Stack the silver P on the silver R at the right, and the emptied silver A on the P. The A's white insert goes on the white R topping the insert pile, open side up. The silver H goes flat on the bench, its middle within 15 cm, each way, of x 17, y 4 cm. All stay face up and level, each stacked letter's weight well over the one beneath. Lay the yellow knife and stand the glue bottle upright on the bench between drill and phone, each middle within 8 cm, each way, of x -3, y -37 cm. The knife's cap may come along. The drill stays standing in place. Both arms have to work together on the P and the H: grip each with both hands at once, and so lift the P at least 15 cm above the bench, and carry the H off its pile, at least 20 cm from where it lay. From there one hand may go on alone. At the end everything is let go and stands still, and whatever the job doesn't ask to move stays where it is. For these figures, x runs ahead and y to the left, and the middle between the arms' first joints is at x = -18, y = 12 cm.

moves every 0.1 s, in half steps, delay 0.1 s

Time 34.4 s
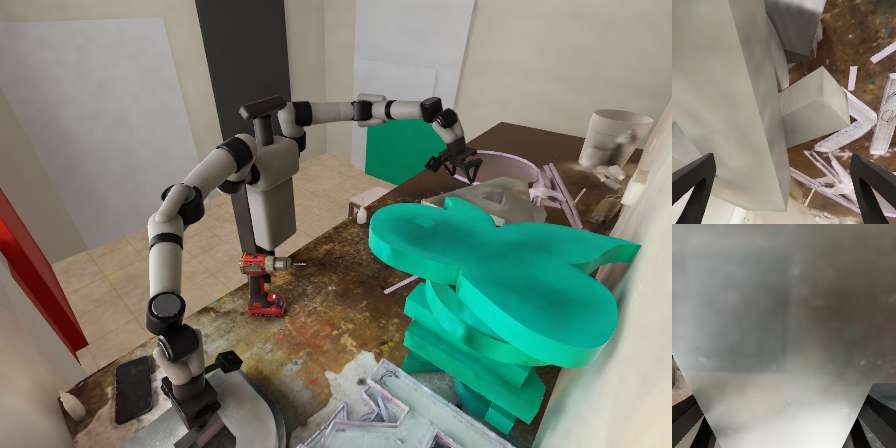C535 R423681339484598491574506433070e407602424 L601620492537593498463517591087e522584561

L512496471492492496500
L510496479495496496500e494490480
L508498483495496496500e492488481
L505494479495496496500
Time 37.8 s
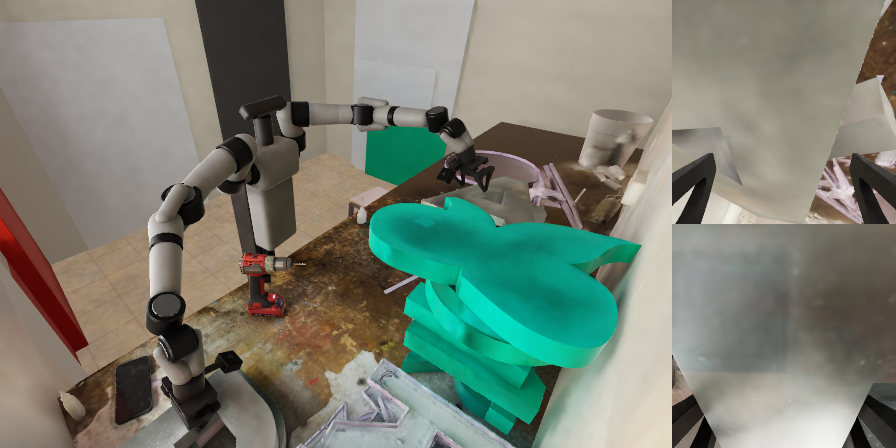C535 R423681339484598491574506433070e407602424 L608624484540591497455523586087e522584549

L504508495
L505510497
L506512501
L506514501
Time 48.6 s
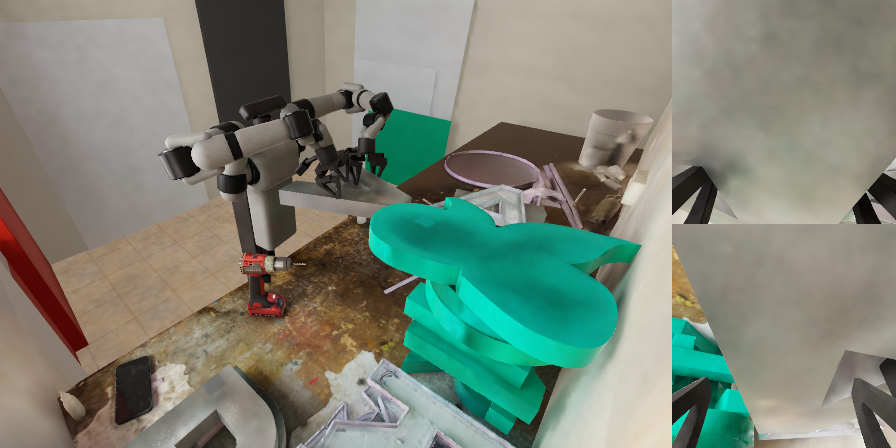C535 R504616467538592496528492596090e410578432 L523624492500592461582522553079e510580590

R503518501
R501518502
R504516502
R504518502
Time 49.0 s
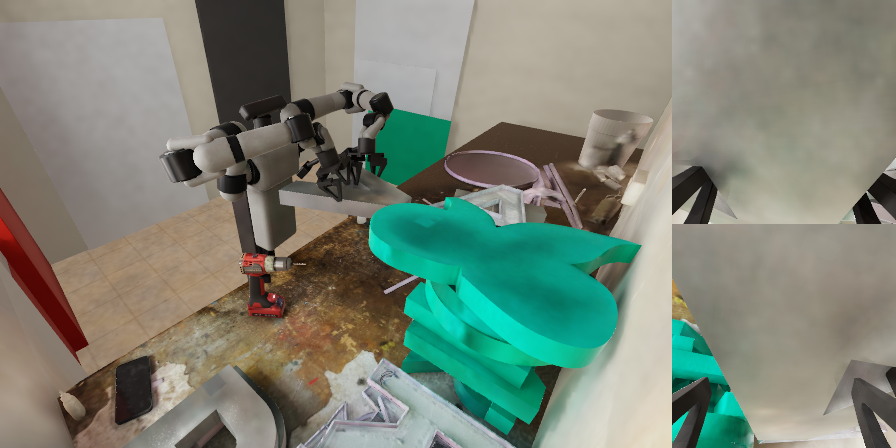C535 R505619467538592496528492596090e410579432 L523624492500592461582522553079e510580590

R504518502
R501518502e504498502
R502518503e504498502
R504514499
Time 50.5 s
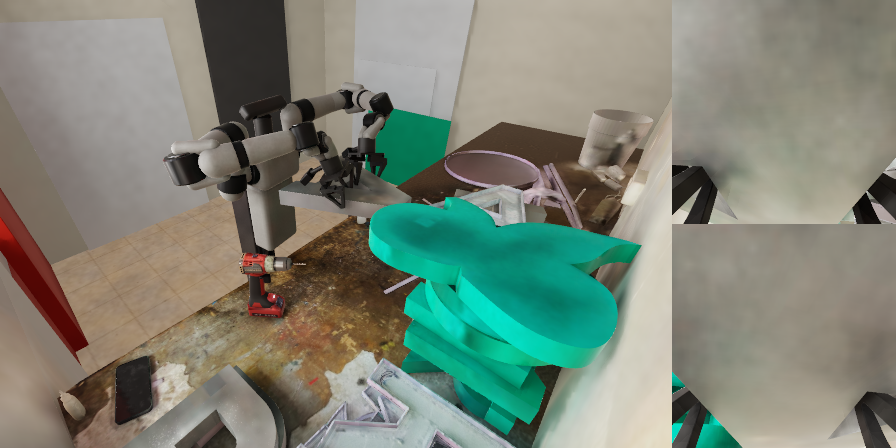C535 R507624467538593497528492596090e412580431 L523625492501592461582522553079e510580590

R500502500501498502460
R500502500501498502460
R500502500500500500460
R501500497500500500460
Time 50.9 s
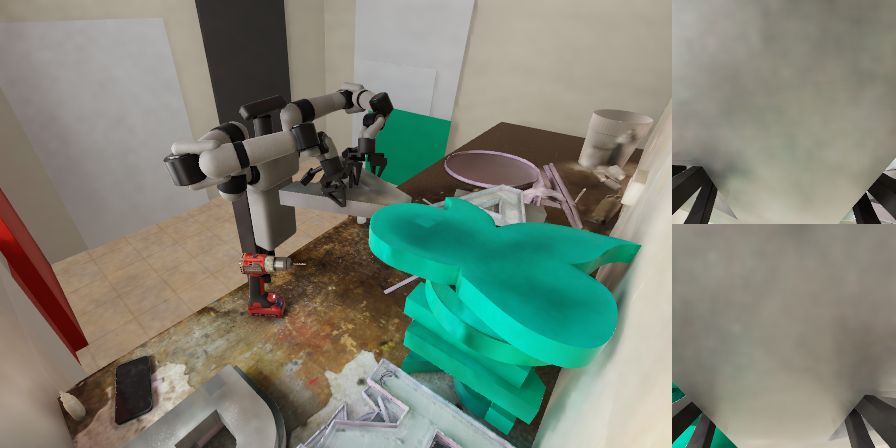C535 R507624468538593497527492596074e413581431 L523625492501592461582522553079e510580590

R499500498500500500460
R500500500500500500460
hold
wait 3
L500502500500500500514
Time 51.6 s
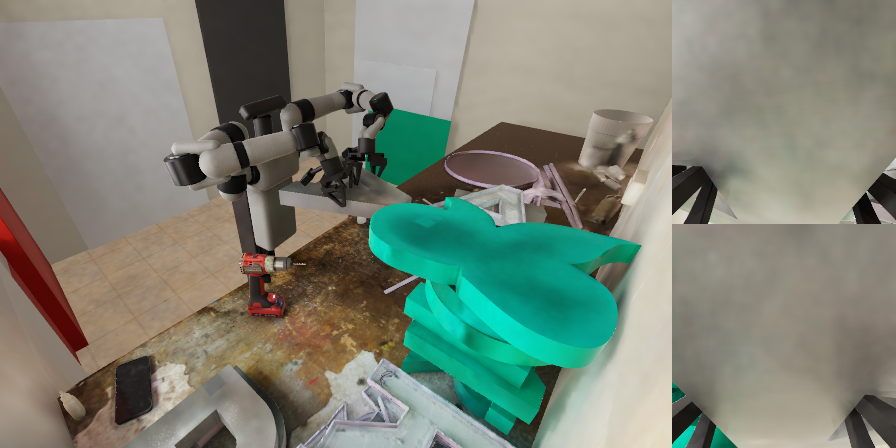C535 R507624468538593497527492596074e413581431 L523625492501592461582522553079e510580590

L500502500500500500509
L501500502500500500508
R502496499 L499504503
R502494499 L498504501
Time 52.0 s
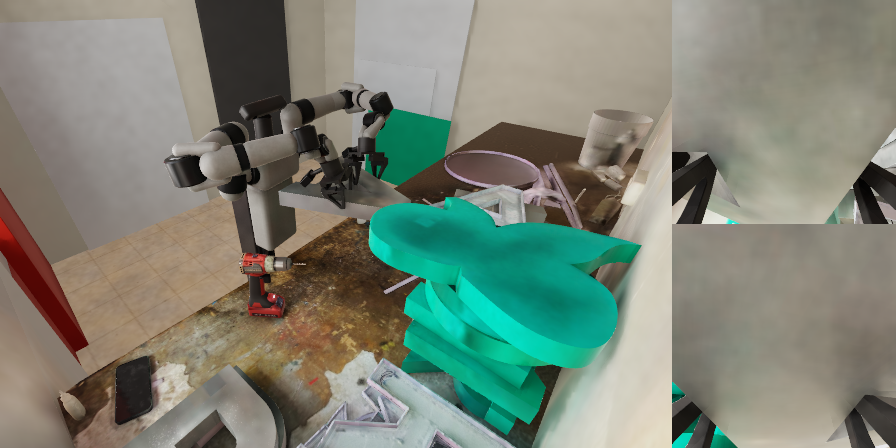C535 R507626468536593498527491596074e413581430 L523624492501592461582522553086e510580590

R502494499 L498504501
R502494499 L499494503
R500496500 L499484503
L502462503
L504446507
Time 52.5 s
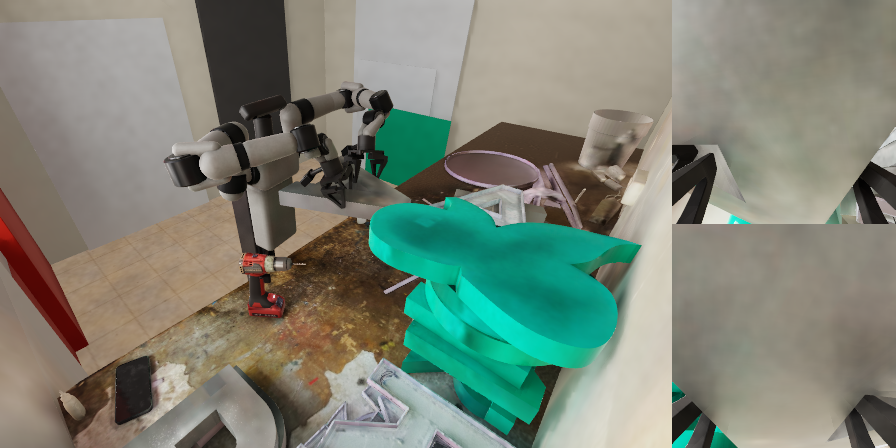C535 R507625468537593498527491596074e413581431 L522621492500592460581523553086e509579590

L514442507501494497500
L523446506502490499500
R491506482500506500490 L546464508503482501500
R478512464500510500490 L560480508503478501500
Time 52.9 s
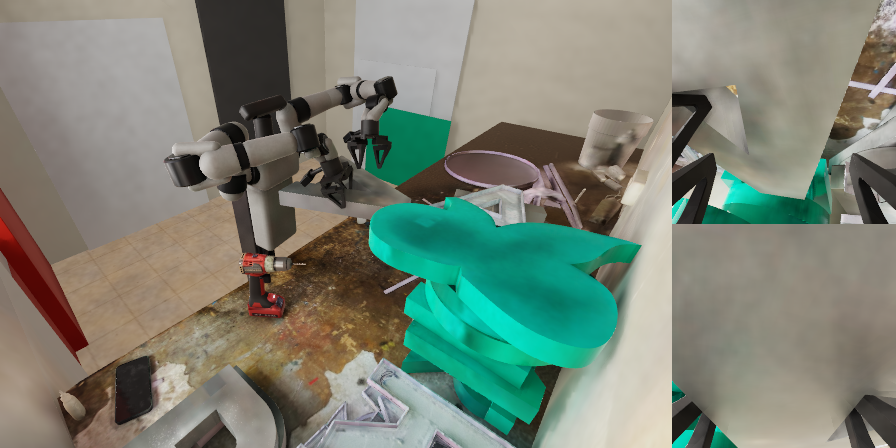C535 R507625467537593498528492596074e412581431 L526610493502591460578524558086e507576589

R470518448500516500490 L568492508504474502500e515510490
R465520444501518502490 L568496505503474505500e518512488
R463520441503518501490 L570500504503472505500
R461518439503518501490 L571502505503472505500
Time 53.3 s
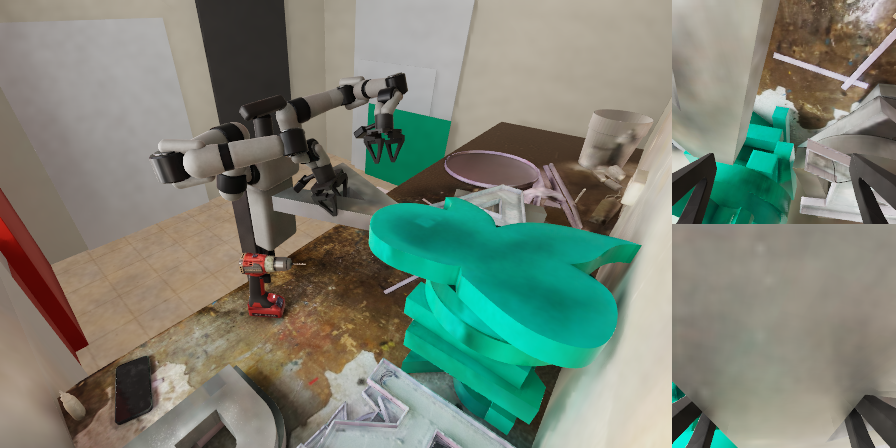C535 R501627457537593493537493593074e403580433 L539606494507592461566525571086e509576587

R461516439501518502490 L567504506503472505500
R461514442501518502490 L568504505503472505500
R461514442503518501490 L568508505506472506500
R460512440503518501490 L567510503504472507500
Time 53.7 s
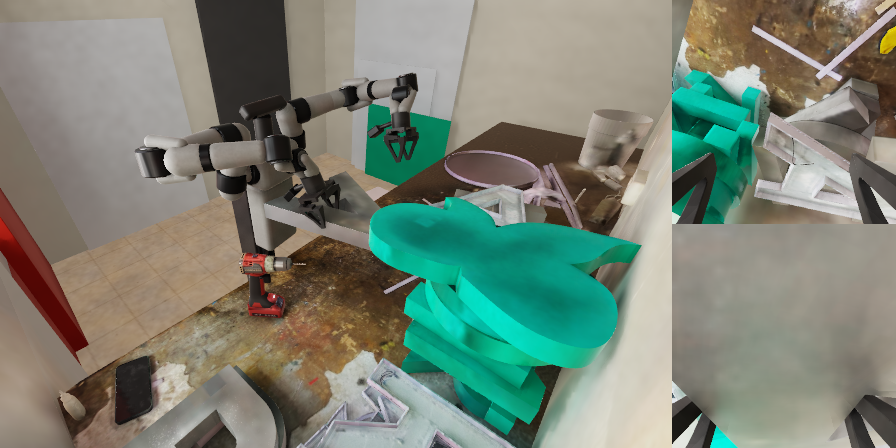C535 R494629445536592488548493587074e393578437 L553605496512592464550526583086e511577584

R461510439501518502490 L566510501503472505500
R463508438501518502490 L569512502503470505500
R462506436503518501490 L568512500503470505500
R460506437503518501490 L568514500504470507500
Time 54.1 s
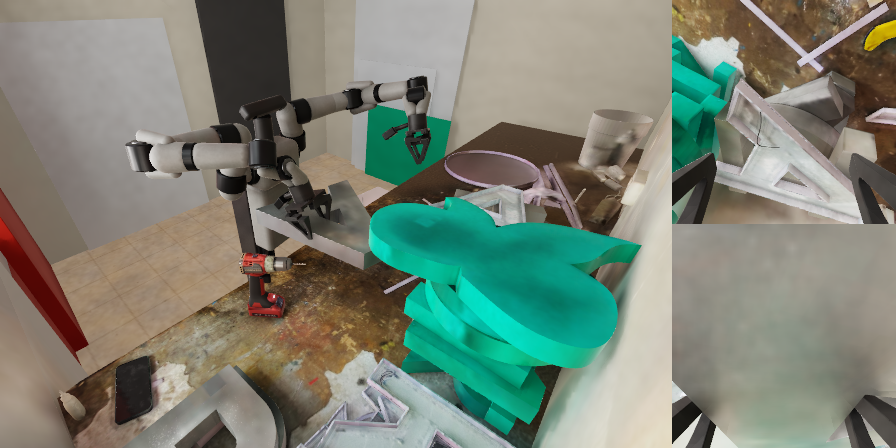C535 R487630433535592483558493581074e386577441 L567607496515593467530527591086e514578579

R462504436503518501490 L565520500504472507500
R463504438503518501490 L561522498504472507500
R461502439503518501490 L555522496504474507500
R461502439503518501490 L550522495503474505500
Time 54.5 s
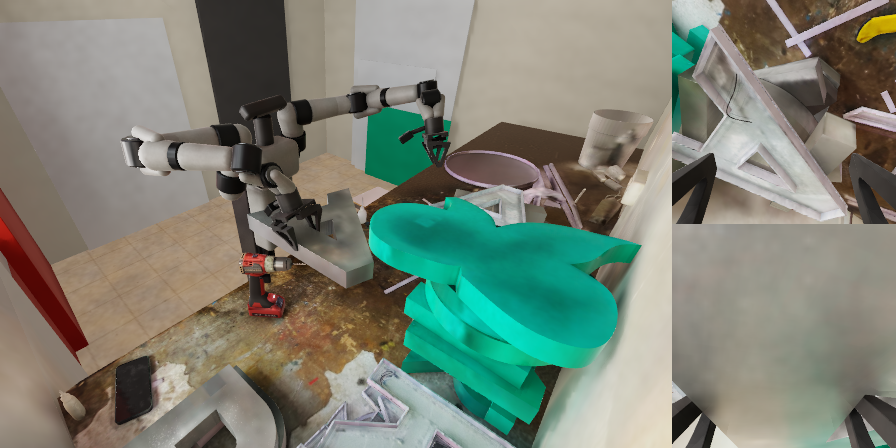C535 R480630420532592479567493574074e382576444 L580609496517594472510527596086e518580573

R461502439503518501490 L545524496503476505500
R461502439503518501490 L543526495503476505500e506500462
R463500441502518499490 L541526497503478505500e503498462
R463500438500518500490 L536520493502480503500
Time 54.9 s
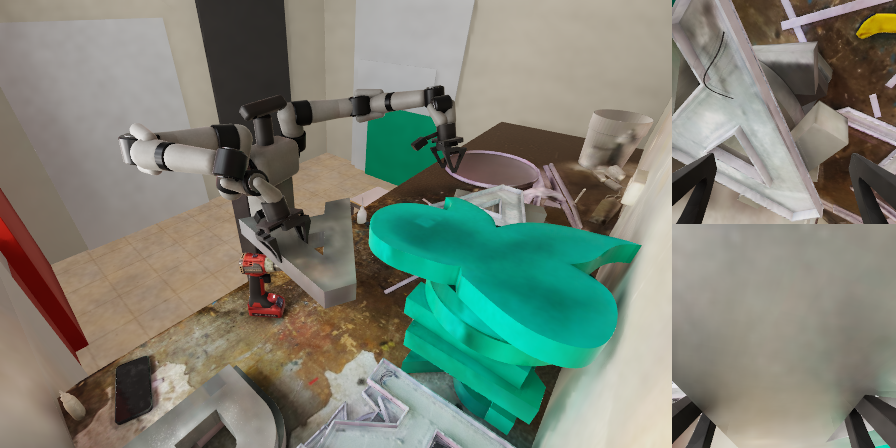C535 R472629407529592476576493565074e380575446 L590614496518595476491525596086e520582567

R461500439500518500490 L531512489501480504500
R461500439502518499490 L530514492501480504500
R461502439502518499490 L528518495502482503500
R461502439502520499490 L525522498503482505500
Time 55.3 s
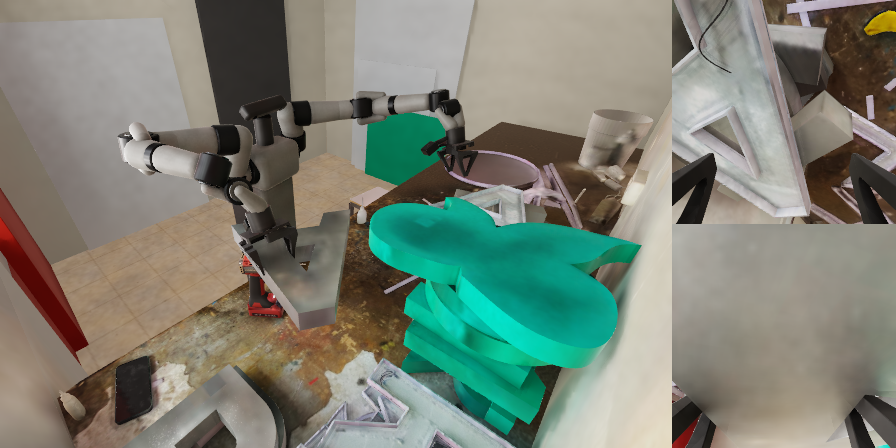C535 R465629395526592472583493555074e379575447 L597616494520596478477526594086e521582561

R461504442502520499490 L523522499503482505500
R461504442500520500490 L522520500502484503500e499498469
R461506442500520500490 L519518499502484503500e498496468
R460510440503520501490 L519512497501484502500
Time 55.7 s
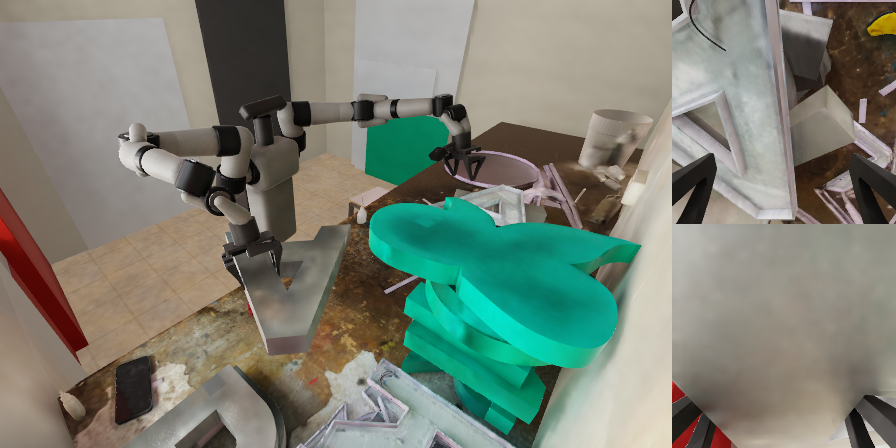C535 R457629383522592468590494544074e379575446 L602620494519596482464524590086e522583556

R457512440502520499490 L514506493500490500500
R459516443500520500490 L513504494500492500500
R464520447502520499490 L508504497
R462518444502522499490 L502504499
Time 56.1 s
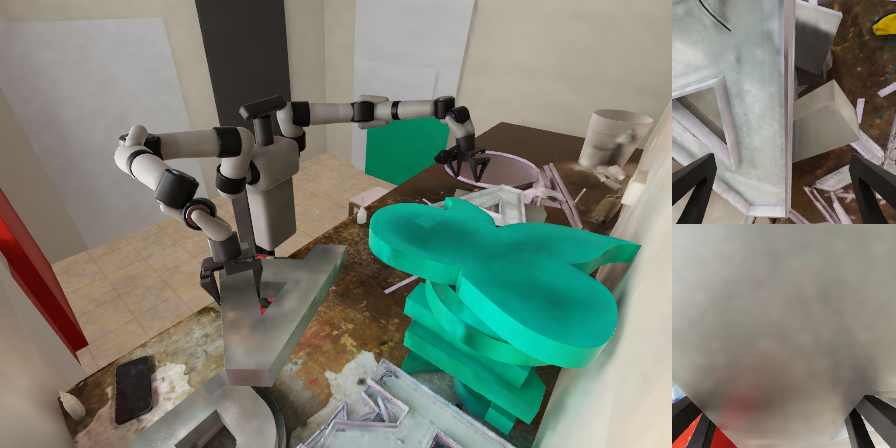C535 R448631371516592465595494530074e381576445 L605621493521596483458524587086e522583552

R462520444502522499490 L499504498
R466522446499520498490 L500504500e494492484
R465526444499520498490 Le493492483
R464526447502522499490
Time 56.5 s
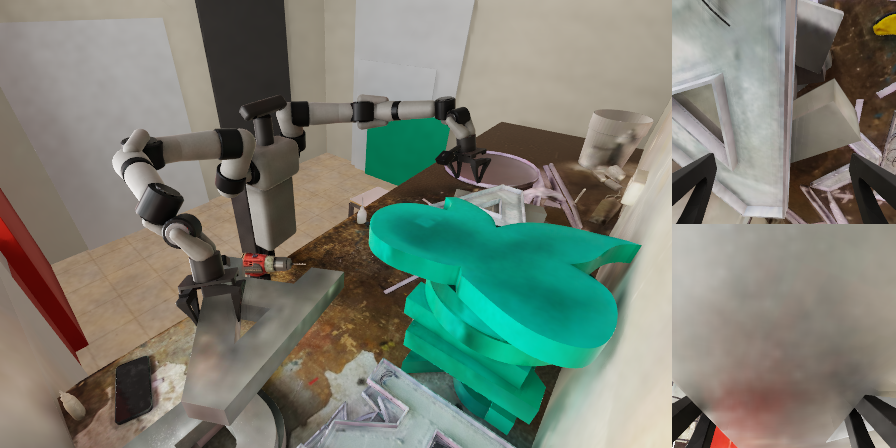C535 R440635360511592463599494516074e383578442 L606622494521597484456524587086e522583551

R464528447502522499490 L497496495
R463530448500522500490
R464534450500522500490
R464536450500522500490
